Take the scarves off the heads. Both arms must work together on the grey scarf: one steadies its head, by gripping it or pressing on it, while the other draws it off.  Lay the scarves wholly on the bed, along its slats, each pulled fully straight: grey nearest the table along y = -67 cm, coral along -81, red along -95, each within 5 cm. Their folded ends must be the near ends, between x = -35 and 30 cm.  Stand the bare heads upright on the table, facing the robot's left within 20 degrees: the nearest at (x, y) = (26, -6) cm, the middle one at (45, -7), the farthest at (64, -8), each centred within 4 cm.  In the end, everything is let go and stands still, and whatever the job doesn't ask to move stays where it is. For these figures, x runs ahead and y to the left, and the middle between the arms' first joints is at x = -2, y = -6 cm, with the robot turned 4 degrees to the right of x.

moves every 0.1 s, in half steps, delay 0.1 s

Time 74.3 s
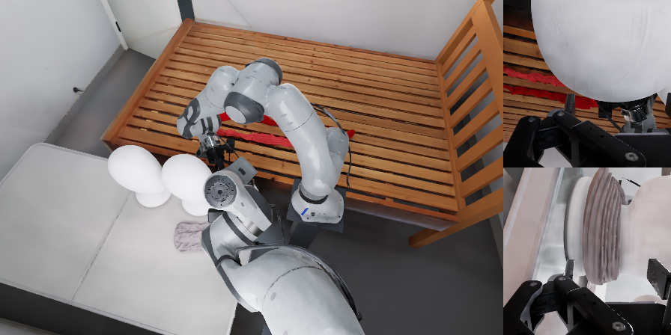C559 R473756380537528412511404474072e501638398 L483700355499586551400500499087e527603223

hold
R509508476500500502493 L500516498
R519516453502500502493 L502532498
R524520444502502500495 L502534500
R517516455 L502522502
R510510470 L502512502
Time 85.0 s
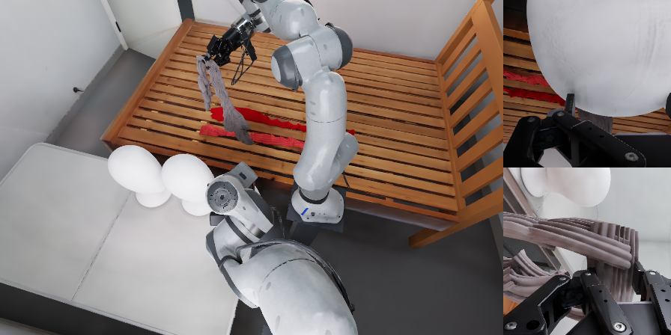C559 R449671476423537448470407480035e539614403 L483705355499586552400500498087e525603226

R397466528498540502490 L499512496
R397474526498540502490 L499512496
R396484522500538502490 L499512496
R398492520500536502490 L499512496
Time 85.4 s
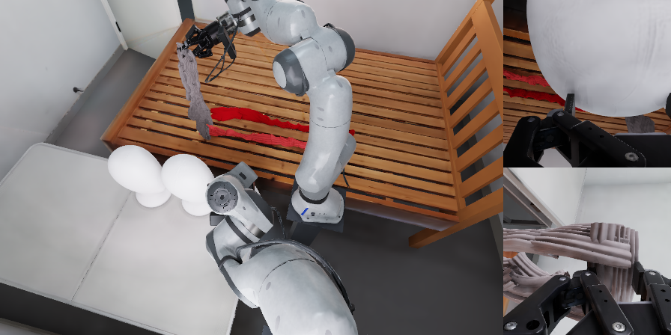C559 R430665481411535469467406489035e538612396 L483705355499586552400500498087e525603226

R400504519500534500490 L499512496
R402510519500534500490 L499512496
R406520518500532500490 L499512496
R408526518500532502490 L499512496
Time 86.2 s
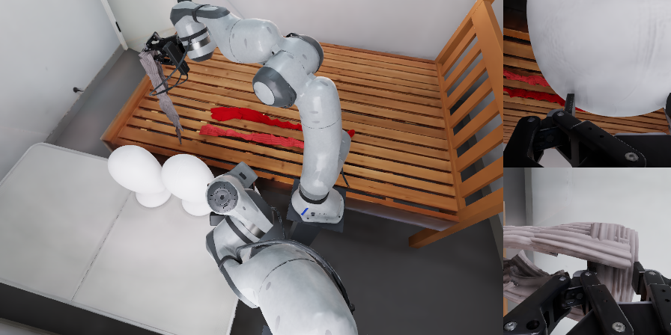C559 R389672486407535514465406505035e522618393 L483705355499586552400500498087e525603226

R471506510500510502490 L499512496
R491500507 L499512496
R502498502 L499512496
L499512496
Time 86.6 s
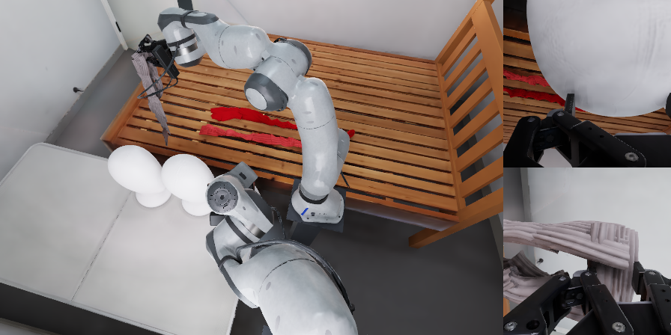C559 R386673488408534519467406507035e517621394 L483705355499586552400500498087e525603226

L499512496
L499512496
L499512496
L499512496
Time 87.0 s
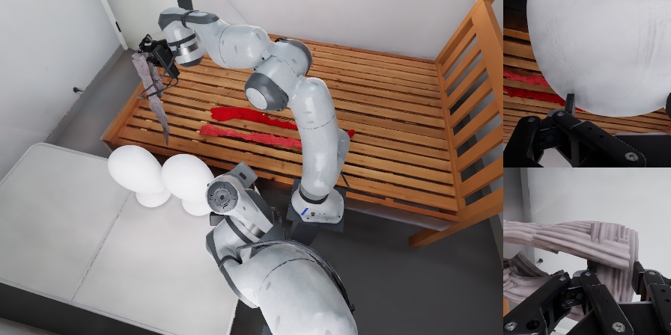C559 R386673488408534518466406507035e518621394 L483705355499586552400500498087e525603226

L499512496
L499512496
L499512496
L499512496
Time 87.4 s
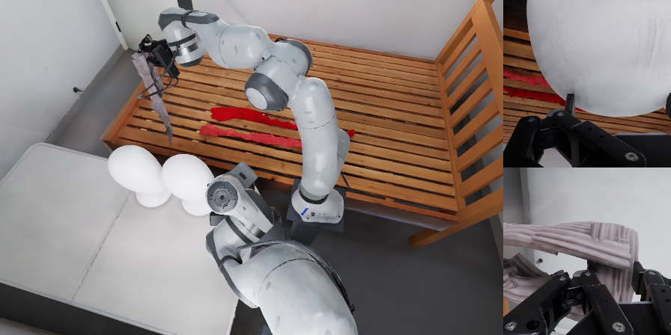C559 R386673488408534518467406507035e517621394 L483705355499586552400500498087e525603226

L499512496
L499512496
L499512496
L499512496
L499512496
L499512496
L499512496
L499512496
L499512496
L499512496
L499512496
L499512496
L499512496
L499512496
L499512496
L499512496
L499512496
L499512496
L499512496
L499512496
L499512496
L499512496
L499512496
L499512496
L499512496
L499512496
L499512496
L499512496
L499512496
L499512496
L499512496
L499512496
L499512496
L499512496
L499512496
L499512496
L499512496
L499512496
L499512496
L499512496
L499512496
R506530499 L499484496
R510558498 L499456496
R537574490500500498490 L493428495
R558562483499500496490 L491420495
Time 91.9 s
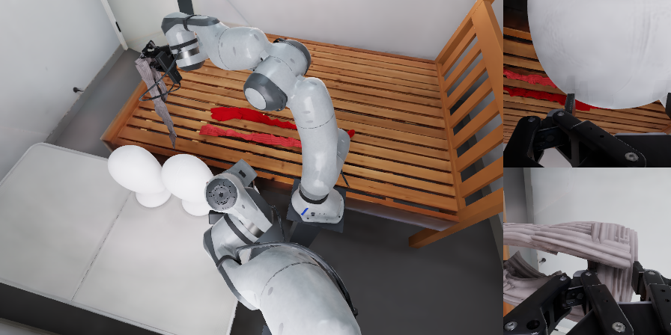C559 R388682488408535519466406507035e518621394 L483700355499586551400500499087e527603224

R583550475497500494490 L466442489496496499500
R589548470497500494490 L443454484491492497500
R589552472499500494490 L424470477490490498500
R587552473499500494490 L420478478490490498500
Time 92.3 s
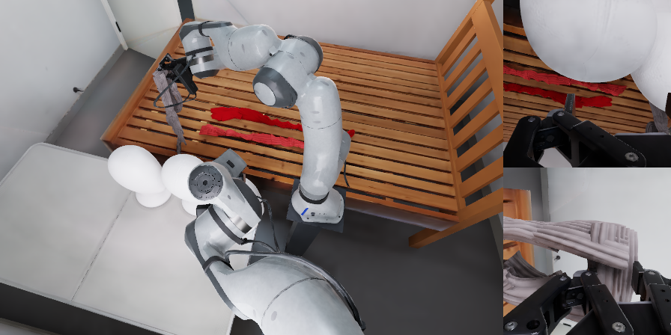C559 R406695483410540519461408508034e525615392 L472688352498588547400501494087e528603221

R585550473 L418488478490490498500
R587548475497500496490 L416484480490490498500
R589550474497500496490 L416482478490488500500
R587548475497500494490 L418484478490488500500
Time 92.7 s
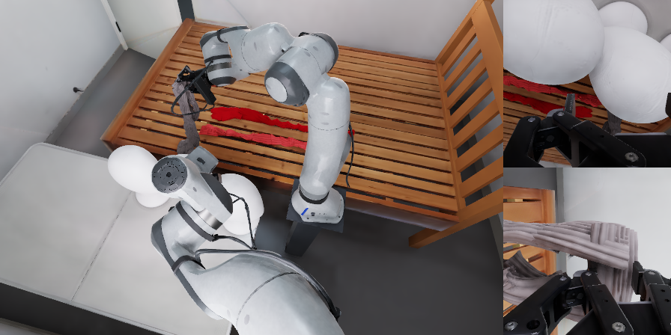C559 R421705479412543519458410509034e532612390 L456686347495591541401501486087e524603224

R585548475499500496490 L418486478490490498500
R587550477499502496490 L418482480490490498500
R587550475497502496490 L416482478490490498500
R587550475 L418482478490490498500
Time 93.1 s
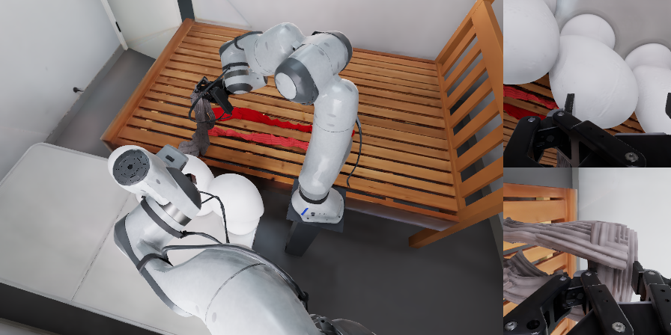C559 R440716475414547520454412511034e538609388 L438684342493594534402501478087e518603229

R583550475499500496490 L418484478490490498500
R586554477 L418482480490488500500
R581552476497500496490 L435486486492490499500
R584552477497500496490 L450486487494494499500
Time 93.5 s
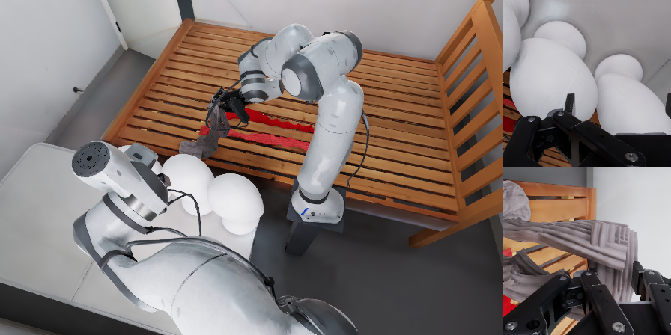C559 R457728470416550520451414512034e543608388 L421682338492596527405500470087e510605234

R584556477499500494490 L477490493
R579556476 L494492499
R579560476497500496490 L506496501
R580562480 L504496499
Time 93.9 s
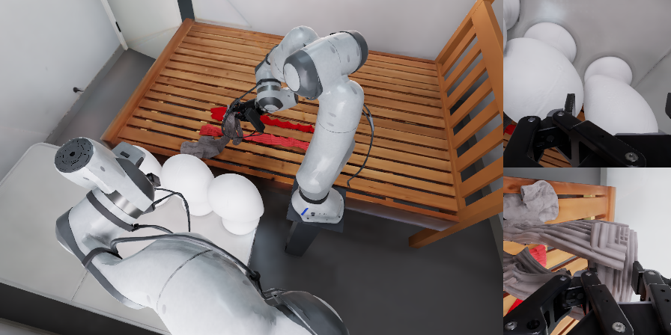C559 R477742466418554521448416513034e544608391 L416681337492597524405500468087e506605237

R576562480497500496490 L502496500
R576562478497500496490 L502494500
R576566478499500494490 L502496500
R574566481499500496490
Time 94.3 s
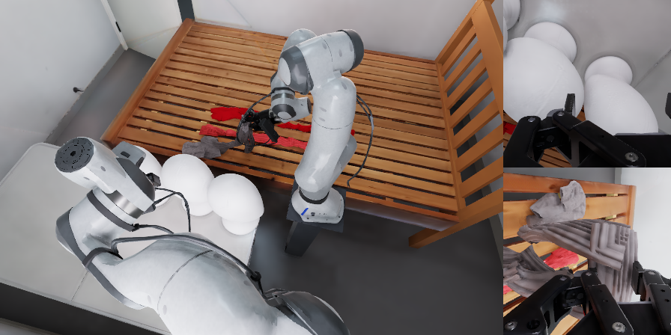C559 R491753462421557520445418514034e543611397 L416680337492597525405500468087e507605236

R574568481497500496490
R572568479497500496490
R570570479497500494490
R568570482497500494490
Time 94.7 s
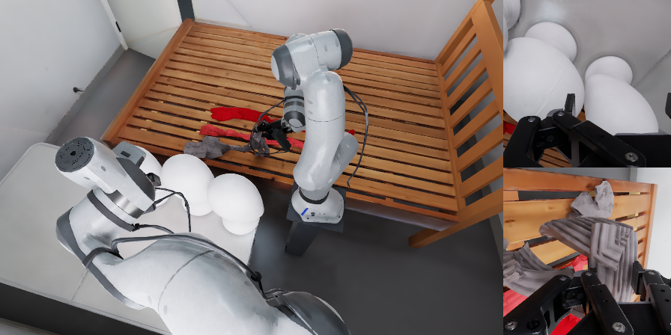C559 R509770458424561520441421516034e539619410 L416680337492597525405500468087e507605236

R568572484
R568572484499500496490
R568574482499500494490
R562574484499502494490
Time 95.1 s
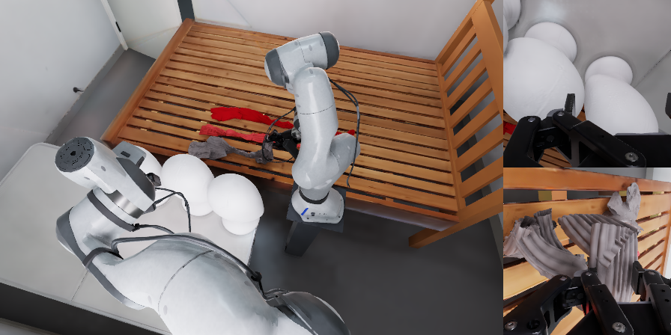C559 R522784455426564520438423517034e536629421 L416680337492597525405500468087e507605236

R557578487497502494490
R557586487497502494490
R549584489499500494490
R545578491499500494490
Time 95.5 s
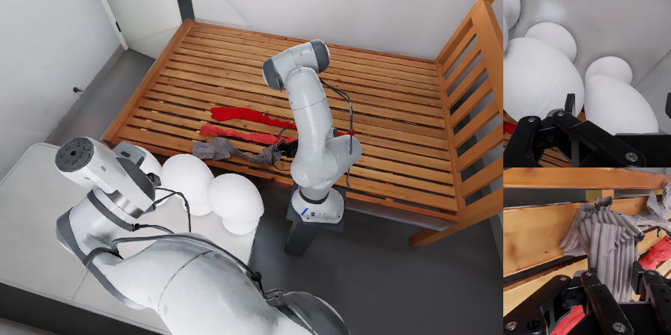C559 R535803452430569520434427519034e535646434 L416680337492597525405500468087e507605236

R533562491
R524548496499502496490
R512524498
R504506497
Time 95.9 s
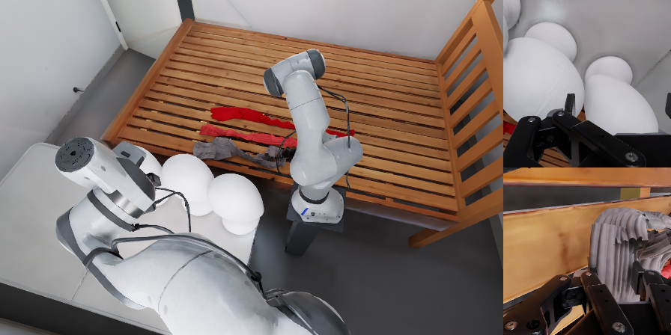C559 R541814450432571520432429520034e536657440 L416680337492597525405500468087e507605236

R498496500
R500496500
hold
hold
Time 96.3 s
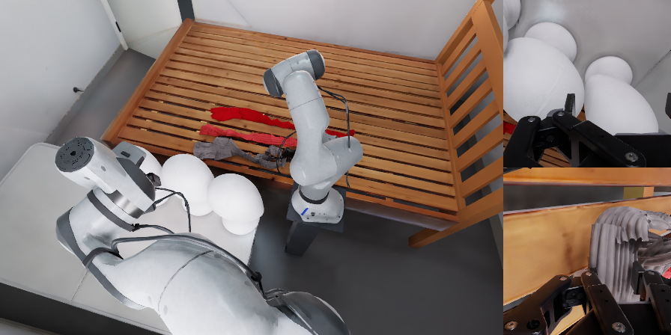C559 R541813451432571520432429520034e536658440 L416680337492597525405500468087e507605236

hold
hold
hold
hold
R500500500500500500528
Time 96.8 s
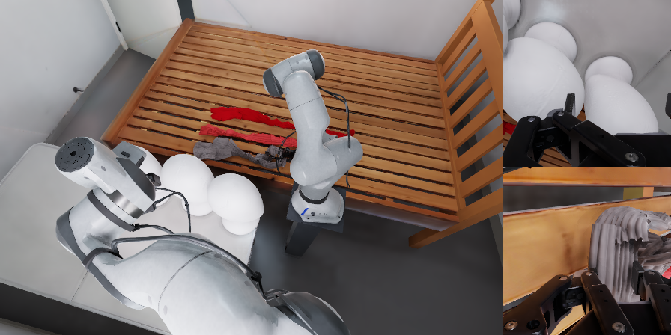C559 R541813450432571520432429520034e536657440 L416680337492597525405500468087e507605236

R500500500500500500528
R500500500500500500528
R500500500500500500520
R500500500500500500510
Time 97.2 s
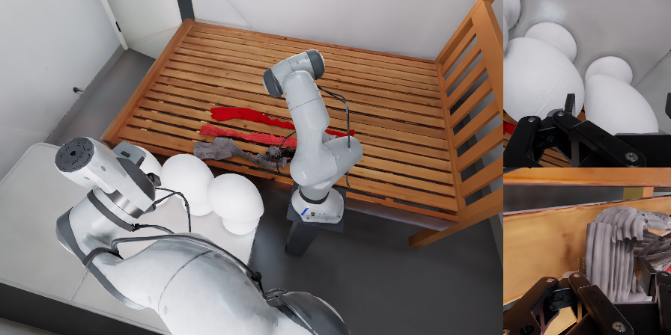C559 R541813450432571520432429520056e536657440 L416680337492597525405500468087e507605236

hold
hold
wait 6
R517470493
R537440488
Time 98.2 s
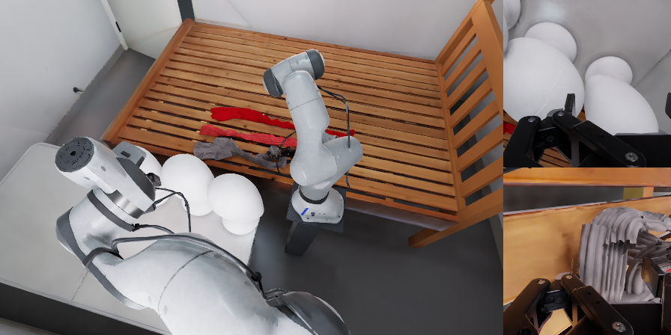C559 R541813450432571520432430520062e536656439 L416680337492597525405500468087e507605236

R535420491505486495500
R521426495509472491500
R490460502511456482500
R469482507515448478500
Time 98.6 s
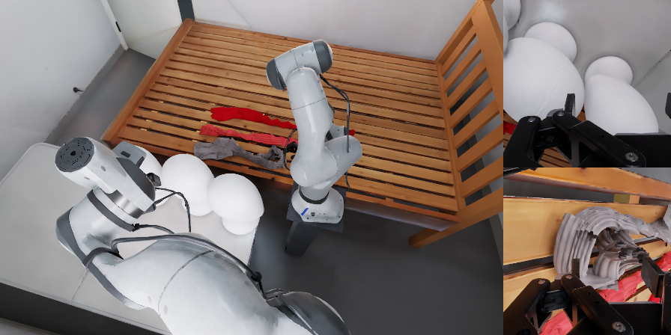C559 R546797449434574512425433501062e535643432 L416680337492597525405500468087e507605236

R461494508514444476500
R467492511517446477500
R472488514517446479500
R472488512517446479500
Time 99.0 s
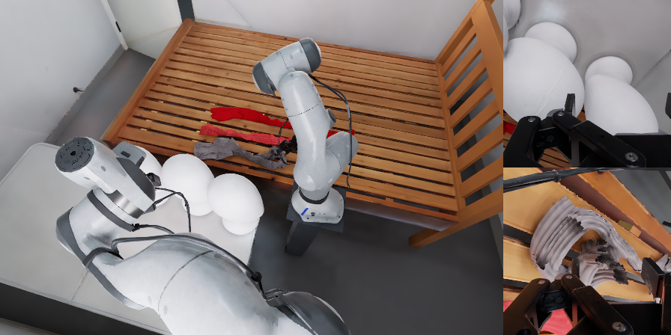C559 R539796451444583498422447466062e525638424 L416680337492597525405500468087e507605236

R468490513517446477500
R467488511519446477500
R469488511517446477500
R470488515517448477500
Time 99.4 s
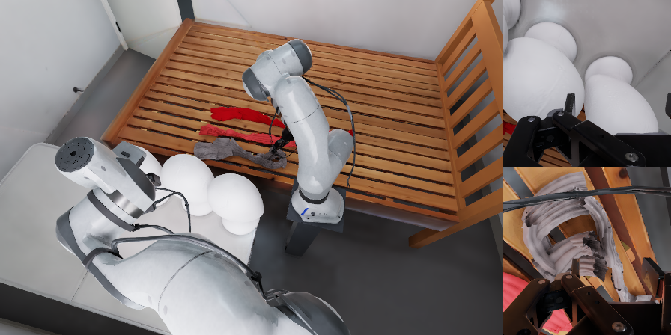C559 R531793453464592489440468426062e516634413 L416680337492597525405500468087e507605236

R470488517519448477500
R470490513519446477500
R469490511517446477500
R468490515517446479500e480494465
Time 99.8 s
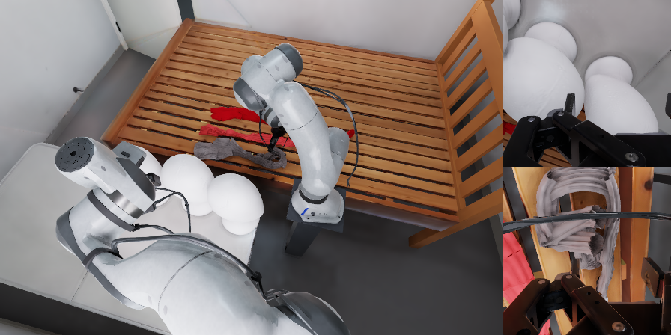C559 R524791456484598491472487405062e510632403 L416680337492597525405500468087e507605236

R472490514515452481500e485496470
R476490514514460484500
R483492509510470486500
R487496506508478489500
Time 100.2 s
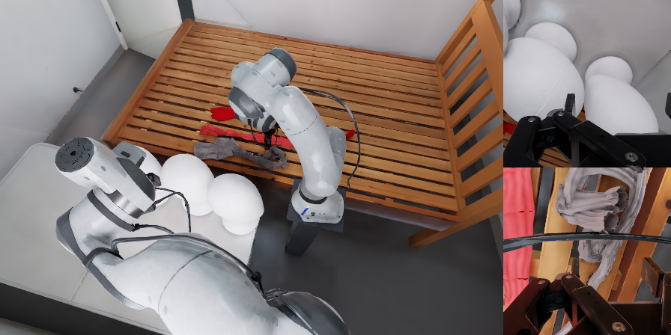C559 R519789458497600497499497400062e507631397 L416680337492597525405500468087e507605236

R499500504503488495500
R503502504
R505500505
hold
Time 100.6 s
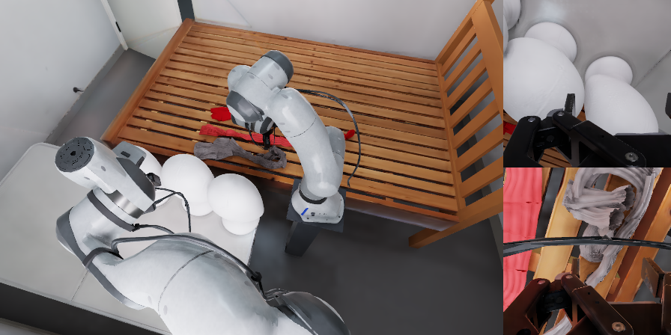C559 R518789459500600499507499400062e505632395 L416680337492597525405500468087e507605236

hold
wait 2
R494528517500510500508
R489556534500518500508
R489580548500520498506
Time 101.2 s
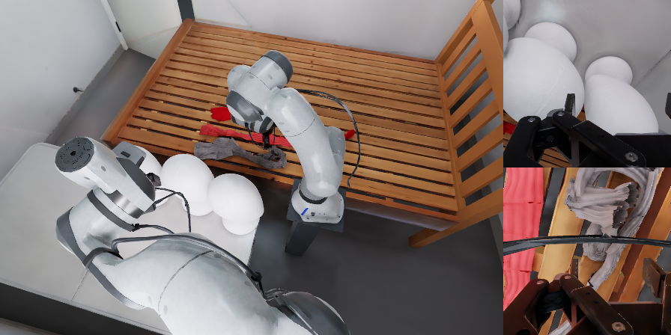C559 R517791461499600500502500400067e504634397 L416680337492597525405500468087e507605236

R487582550500520498500
R486572541500518500500
R489570532500516500500
R496564515500508500500
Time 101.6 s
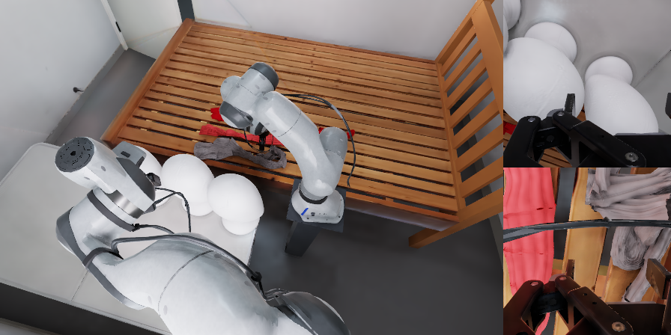C559 R515807469500600499488499401071e497650405 L416680337492597525405500468087e507605236

R494558503e499544531
R496536484e503520518
R496520476
R495506470
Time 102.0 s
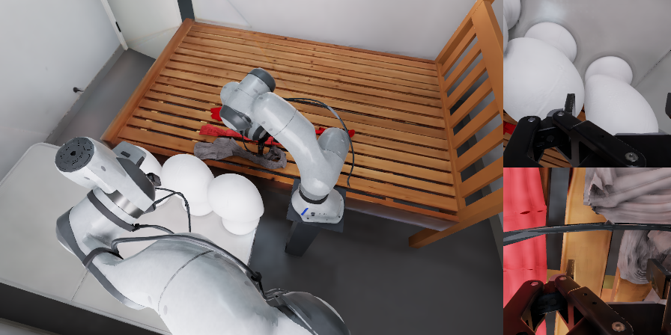C559 R514818468500600499486499401071e496658410 L416680337492597525405500468087e507605236

R493502465
R493502467
R495506468
R499516482
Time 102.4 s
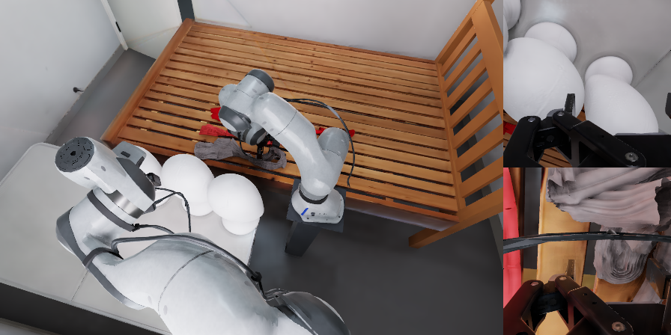C559 R512818461500600499486499401071e495658408 L416680337492597525405500468087e507605236

R501524494
R503524495
R503520491
R501506496
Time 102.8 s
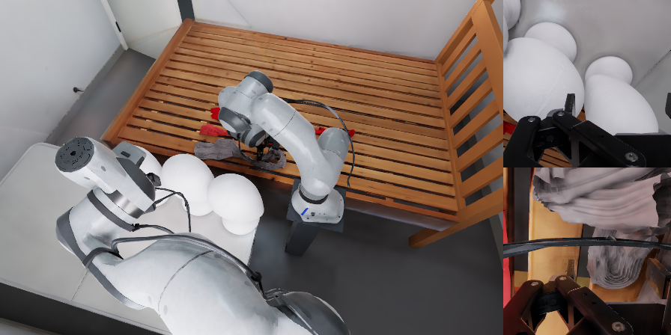C559 R513821460500600499486499401071e495660408 L416680337492597525405500468087e507605236

R497496505
hold
R504502499
hold
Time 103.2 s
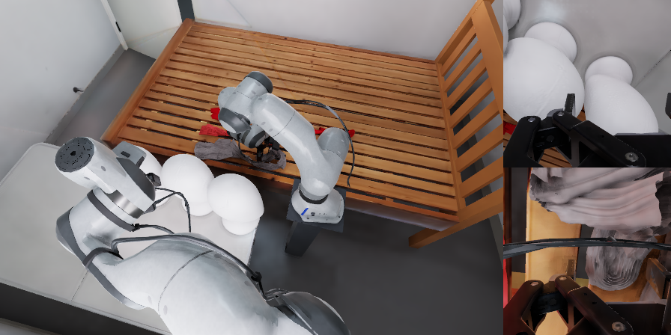C559 R512821460500600499486499401071e495660408 L416680337492597525405500468087e507605236

hold
hold
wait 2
R500500500500502500460
R500500500500502500460
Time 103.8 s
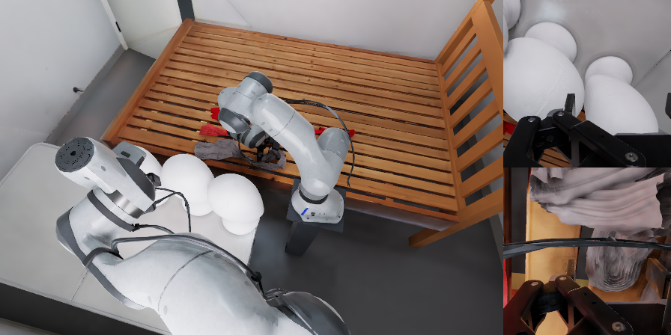C559 R512822460500600499486499401067e494660409 L416680337492597525405500468087e507605236

R500500500500500500460
R500500500500500500460
R500500500500500500460
R500500500500500500460
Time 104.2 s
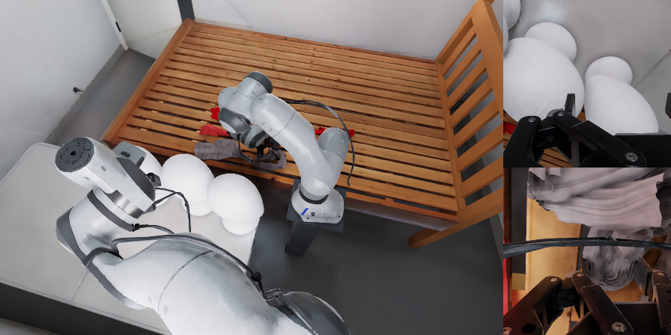C559 R512822460500600499486499401047e495660409 L416680337492597525405500468087e507605236

R500500500500500500460
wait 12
R506470497
R509440495
R513414490500504500490
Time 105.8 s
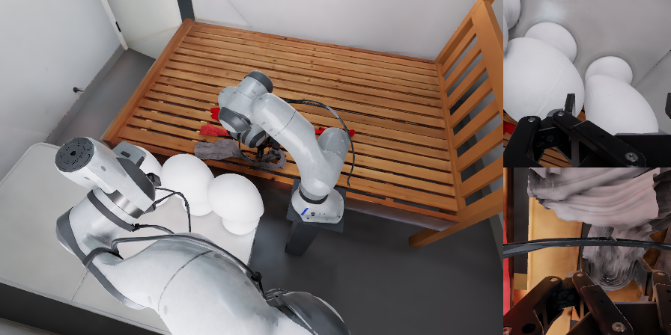C559 R514817460501600500486500401047e496656407 L416680337492597525405500468087e507605236

R512412486500506500490
R522428485500528500490
R526436488498550500490
R529446490498560500490
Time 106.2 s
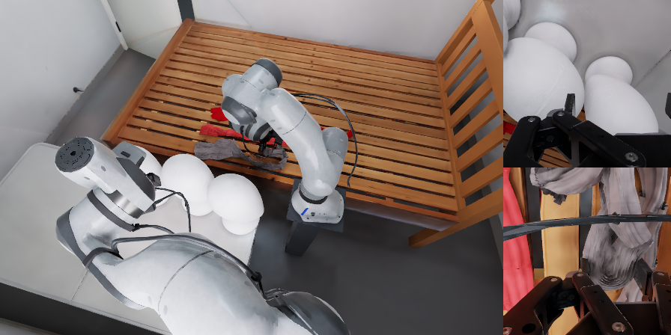C559 R517802459500600501470501405047e500643403 L416680337492597525405500468087e507605236

R527452492498564500490
R525456488498564498490
R525456488498562498490
R525452490500562500490e529456479
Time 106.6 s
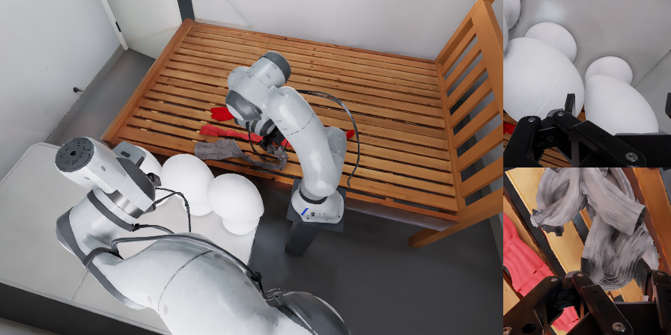C559 R523792458500600500425500434047e506633398 L416680337492597525405500468087e507605236

R527452490500564500490e533456481
R527454490498564500490
R525454490498564500490
R530462485498562500490
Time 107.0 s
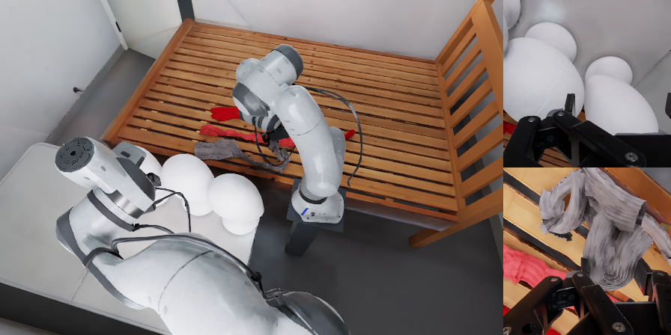C559 R528783457500600500404500472047e511626395 L416680337492597525405500468087e507605236

R536468484498562498490
R552486480494564499490
R559498479492564499490
R579518472492562499490
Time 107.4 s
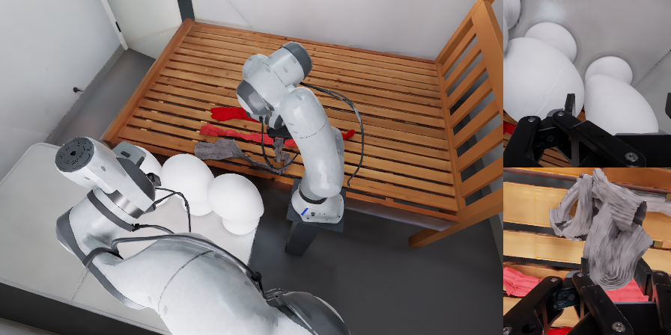C559 R537778455500600498402501521046e514623393 L416680337492597525405500468087e507605236

R587532473490560502490e504522552
R592546468488556502490e502534568
R589550472490554502490
R587550473490554500490
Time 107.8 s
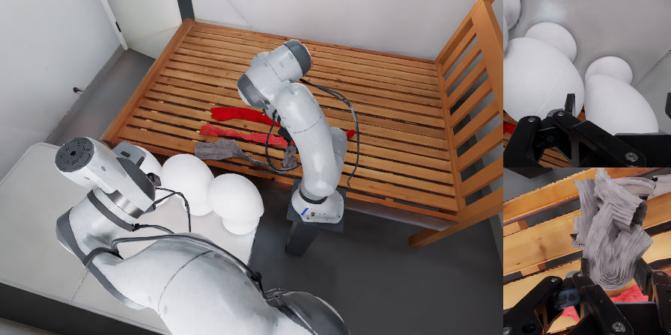C559 R556785448498600491421504561046e515628403 L416680337492597525405500468087e507605236

R584550469490552500490
R585550473490552502490
R589550474490554503490
R589550474488554504490e551558585
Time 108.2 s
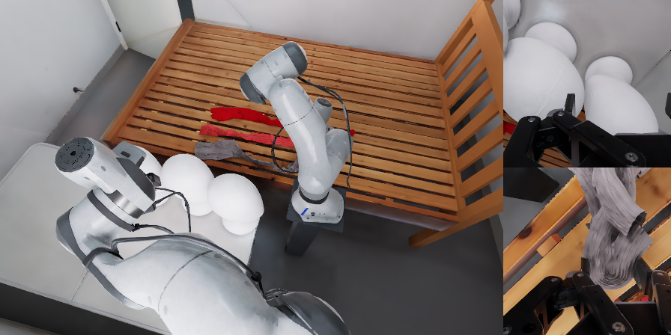C559 R575795442493599486452510587046e517639419 L416680337492597525405500468087e507605236

R587550475490552502490e561558580
R584546477492546499490
R582542478492540499490
R576536480494532499490
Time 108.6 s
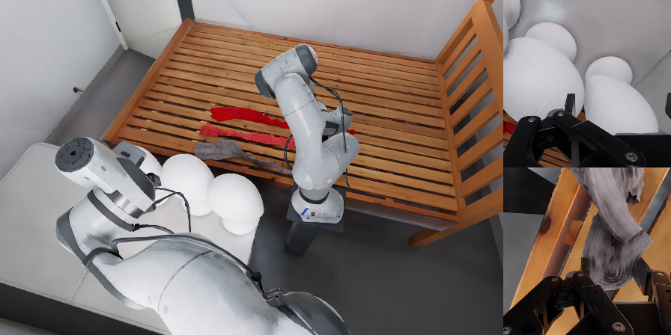C559 R595805436487598482488516598046e529651434 L416680337492597525405500468087e507605236

R576530482496526501490
R572524483498520500490
R571522485498518500490
R567522486498514498490
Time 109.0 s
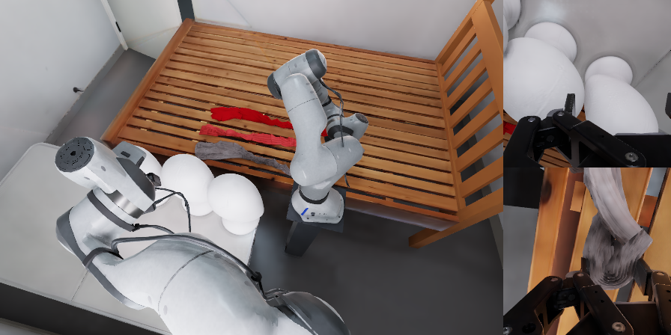C559 R611811432484597482506519598046e541662443 L416680337492597525405500468087e507605236

R565520486498512498490
R567520486498512498490e559528515
R567518486498512498490e563526513
R559516489498510498490
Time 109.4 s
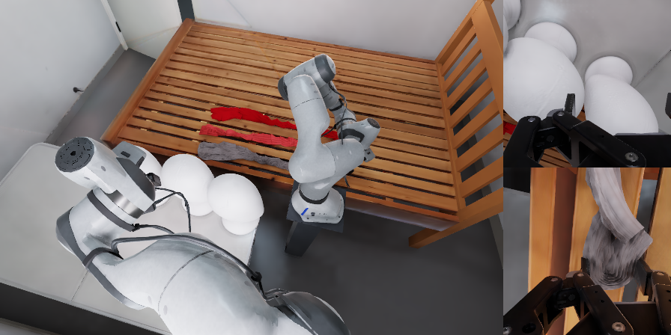C559 R625815428484597482516520596046e551669446 L416680337492597525405500468087e507605236

R549516491498508498490
R522508497
R504500501
R496496503
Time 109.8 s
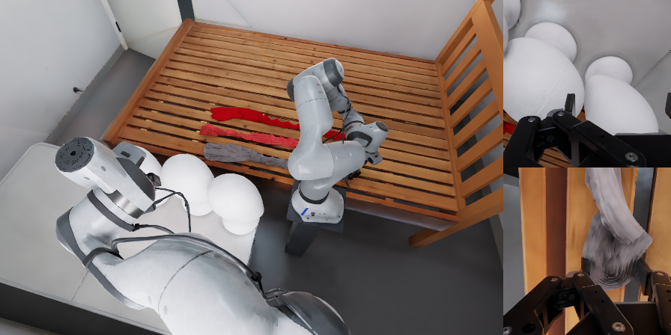C559 R633818427484597482521521595046e559673448 L416680337492597525405500468087e507605236

R498496500
hold
hold
hold
